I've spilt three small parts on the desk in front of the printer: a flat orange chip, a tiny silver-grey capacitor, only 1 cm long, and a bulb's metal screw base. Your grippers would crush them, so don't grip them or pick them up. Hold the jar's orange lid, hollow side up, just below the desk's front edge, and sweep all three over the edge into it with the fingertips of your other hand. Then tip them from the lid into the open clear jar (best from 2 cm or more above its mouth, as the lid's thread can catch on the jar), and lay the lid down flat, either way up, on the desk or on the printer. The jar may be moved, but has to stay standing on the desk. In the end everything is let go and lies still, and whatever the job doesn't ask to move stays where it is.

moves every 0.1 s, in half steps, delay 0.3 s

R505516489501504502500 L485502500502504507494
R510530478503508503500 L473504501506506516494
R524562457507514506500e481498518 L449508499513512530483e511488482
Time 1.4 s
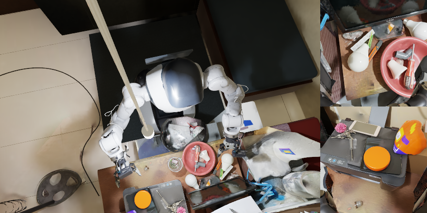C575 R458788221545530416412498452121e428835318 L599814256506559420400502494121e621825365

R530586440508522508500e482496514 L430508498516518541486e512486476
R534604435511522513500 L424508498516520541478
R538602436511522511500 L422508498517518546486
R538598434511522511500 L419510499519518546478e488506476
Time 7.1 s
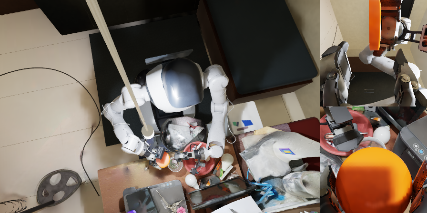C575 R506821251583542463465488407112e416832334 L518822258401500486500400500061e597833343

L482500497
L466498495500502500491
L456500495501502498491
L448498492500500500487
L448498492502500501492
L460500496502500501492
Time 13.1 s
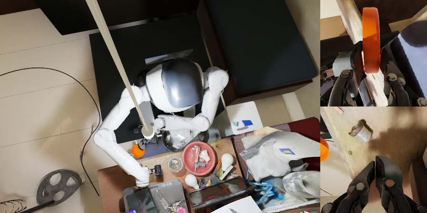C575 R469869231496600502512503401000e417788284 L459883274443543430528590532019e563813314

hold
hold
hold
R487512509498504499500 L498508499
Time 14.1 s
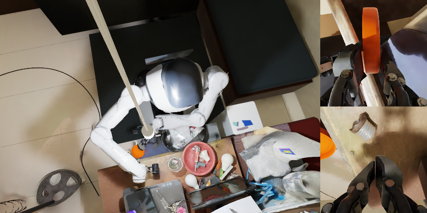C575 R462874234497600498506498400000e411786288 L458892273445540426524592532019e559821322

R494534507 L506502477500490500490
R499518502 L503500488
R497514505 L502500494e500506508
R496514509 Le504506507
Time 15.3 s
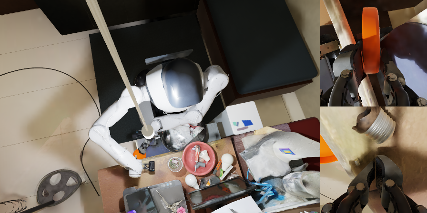C575 R457884237497600496502496400000e408789292 L460895266454539420520592533019e554825329

R497496512500496494500
R501490513498490485500
R503490511496484474500
R510494511495480465500
R507500512493478463500
R505500514493478465500
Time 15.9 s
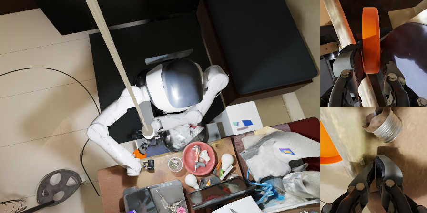C575 R458883239505600495507494400000e405788295 L460895266454539421520592533019e554825329

R501500513496484474500
R496502507498492483500
R496502501498496493500
R494502500
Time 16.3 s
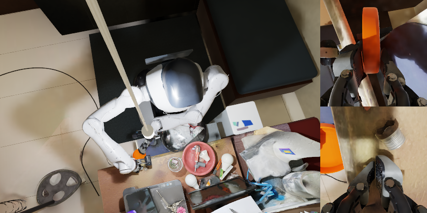C575 R462882241531595493521486403000e399787302 L460895266454539421520592533019e554825329

hold
hold
hold
hold
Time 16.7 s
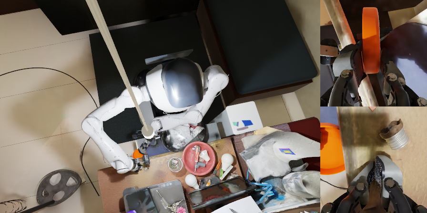C575 R461883241536593493523484404000e398787304 L460895266454539421520592533019e554825329

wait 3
R502502501
R504508501
R505512503
R505512505
R500512515
R498512522
R496512530
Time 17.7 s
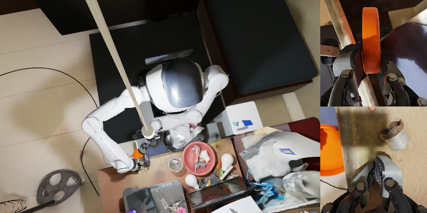C575 R462884242536593493523483404000e398787304 L460895266454539421520592533019e554825329

R492510537
R489510541
R488510536
R488506530
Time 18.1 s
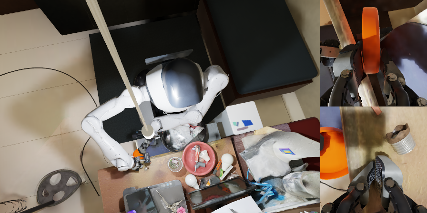C575 R462884244537592491523482404000e397787305 L460895266453539421520592533019e554825329

R490510522
R491510518
R492508521
R491506525
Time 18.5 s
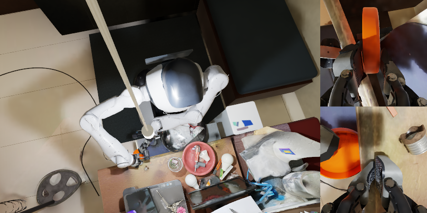C575 R461884249537592492523482404000e395786308 L460895266453539421520592533019e554825329

R491506525
R492508521
R495506511
R497506503
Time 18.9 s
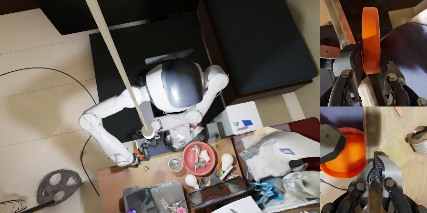C575 R461884251537593492523483404000e394785309 L460895266453539421520592533019e554825329

R498508501
R499510502
R500500500
R500500500
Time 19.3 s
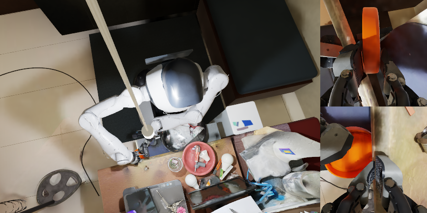C575 R460885253537593493523483404000e393785310 L460895266453539421520592533019e554825329

hold
hold
hold
hold
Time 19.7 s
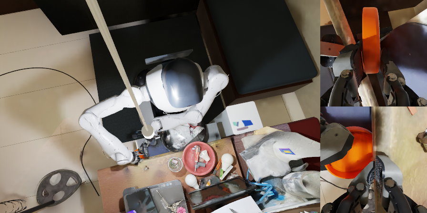C575 R460886253536593493523484404000e394785310 L460895266453539421520592533019e554825329

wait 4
R500488500
R500476500
R511456476496496499500 L502500501
R519442451494492498500 L503500503
R538446419495492497500 L509500506
R549460399495492497500 L514500508e525514509
R558484399494494498500 L520500510502498499490e528516510
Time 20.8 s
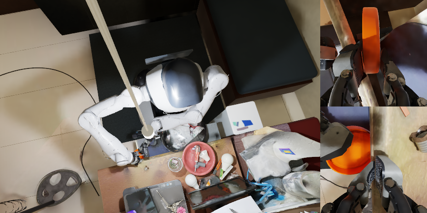C575 R461881251536593494525484405000e394784309 L460895266453539421520592533020e555825329

R561502409 L524504511504496499490
R545526446 L516500508
R532540471 L513500506
R515542491 L508498502
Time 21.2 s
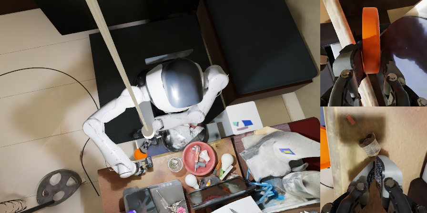C575 R469875234538592493529481406000e401787299 L463895268454540421521592534020e558827330

R508534502
R503518503e506494491 Le504508509
R501508502e504490493 Le504508509
hold
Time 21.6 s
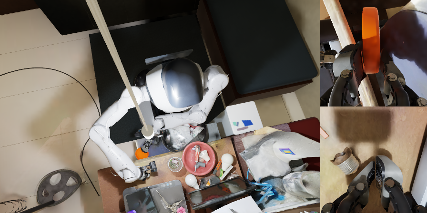C575 R475881228538592492530480407000e408790292 L464895269454540421520592535020e561828330

R501496496
hold
hold
hold
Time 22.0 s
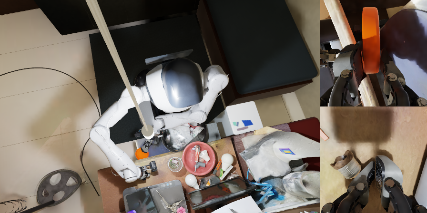C575 R475883228538592493530480407000e409790291 L465895269455540420521592534020e561828331

hold
R499500504502500501500
R497500510
R493502519506500502500
R490502528508502502500
R487502532508502502500
R489500532508500502500e491482504
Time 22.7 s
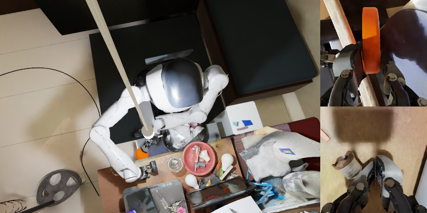C575 R475883229538592494530482406000e408789291 L465895269455540420521592534020e561828331

R487502532508500502500e493480502
R487498527505500503500
R490498520505500503500
R493500517
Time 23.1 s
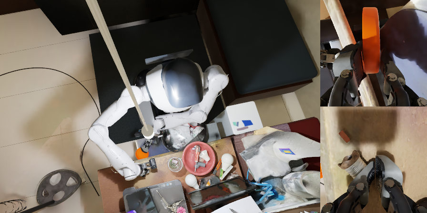C575 R473883235537593499529487405000e407788292 L465895269455540420521592534019e561828331

R496500509
R497500505
hold
hold
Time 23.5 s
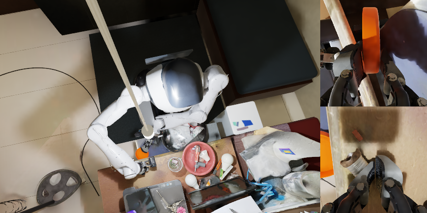C575 R472883239535594502529490405000e406786293 L465895269455540420521592534019e561828331

hold
R497500505 L506500502502498501490
R495500511 L514500502
R492502523 L518500501502498499490
R490502530502498501500 L519500499
R488502536 L511498497
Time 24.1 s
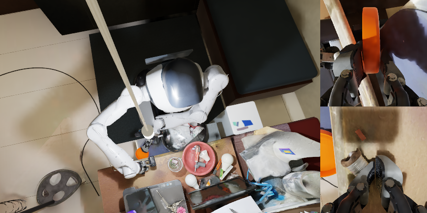C575 R471883240535594502530491405000e405786294 L465895269455540421520591535019e562829331

R486502536 L505500497
R486502536e483484516
R486502536502500501500e486484515 Le501506511
R491498527 Le503508511
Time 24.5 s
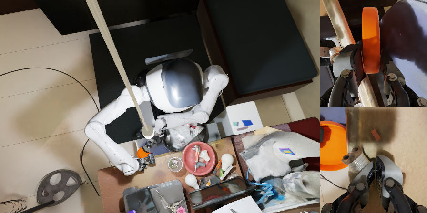C575 R470883246535594503530491405000e402785297 L468895270455542421521591536019e565829331

R496498515
R507492504496494499500
R518486496492488498500
R545488485489472493500
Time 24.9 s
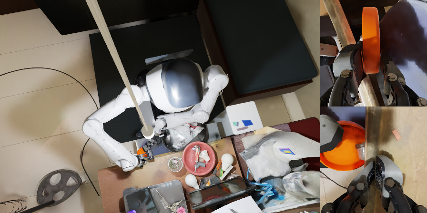C575 R468883252535594504531492405000e400783300 L468895269455542421521591536019e565830332

R568492479486458490500
R577502475488456491500
R575508476489456493500
R547514486495472497500e545496454
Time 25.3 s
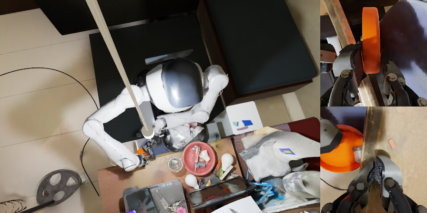C575 R473881250537593503543486411000e401783298 L468895269455541421521591536019e565830332

R524516494498488499500e531490471 Le501506511
R503512497 Le501506511
R503502497
hold
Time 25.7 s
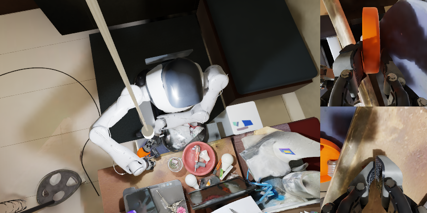C575 R485883247540591507562478425000e409784289 L468895269455541421521591536019e565830332

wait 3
R500502500
R498508501
R497510505
R494512509
R485510517
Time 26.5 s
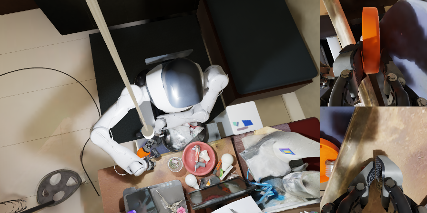C575 R485884247540591507563478426000e410783288 L468895269456541421521591536019e565831333

R478510527e487486511
R473510532e482486514
R470508535
R470510534
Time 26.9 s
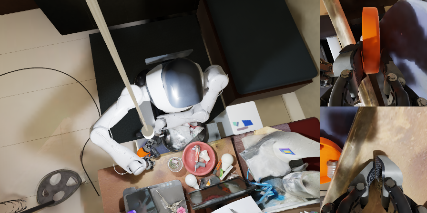C575 R484885248540591506563477426000e409783289 L468895269456541421521591536019e565831333

R471508532
R474512528
R480508522
R480506520
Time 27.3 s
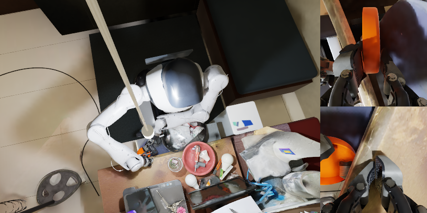C575 R480885253541591506563476426000e406781292 L468895269456541421521591536019e565831333

R480504520
R480502520
R483502518
R486502515e495488505
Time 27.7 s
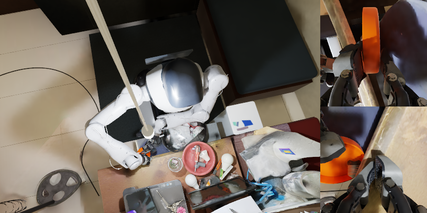C575 R478885255541591506563477426000e403781295 L468895269456541421521591536019e565831333

R489506511e498490501
R494504507
R499502504
hold
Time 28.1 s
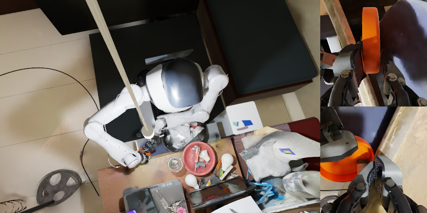C575 R475886258540591507563478425000e402780296 L468895269456541421521591536019e565831333

R499504502
R500500500
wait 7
R499488498
R495476497
R478456488499510496514
R462442480498520491510
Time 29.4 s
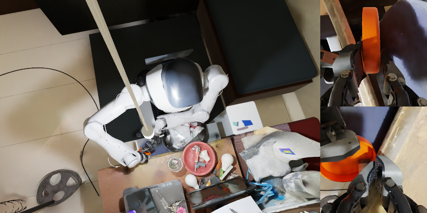C575 R474886259540592507563478426000e401779297 L468895269456541421521591536019e565831333

R441442474498532485532
R433446472499540481525
R420454473499548481540
R418454472499550479529
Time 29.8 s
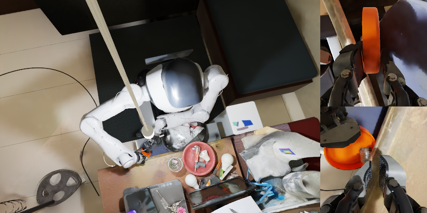C575 R469877256544590503556476420014e396778304 L468895269456541421521591536019e565831333

R415456471499550479540
R415456469499550479530
R413456471499550481540
R412458473499548481530
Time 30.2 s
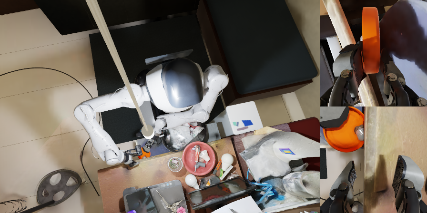C575 R455868251554583488524471408061e388778322 L468895269456541421521591536019e565831333

R431468478498538485529
R450478485498526491515
R477488492499512496508e499488512
R489494495e498486499
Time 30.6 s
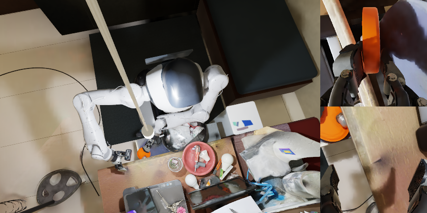C575 R439860246559575469489470405109e386780336 L468895269456541421521591536019e565831333

R498504501
hold
hold
hold
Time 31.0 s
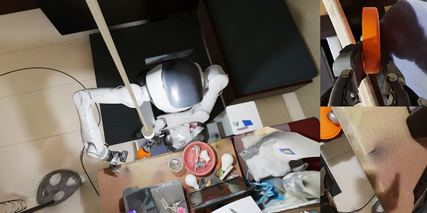C575 R434858244558573464481470407120e385779339 L468895269456541421521591536019e565831333

hold
L494498507502502499490
L489498511502506499490
L476488521499514502490
L470482527499520502490
L477460525500522500490
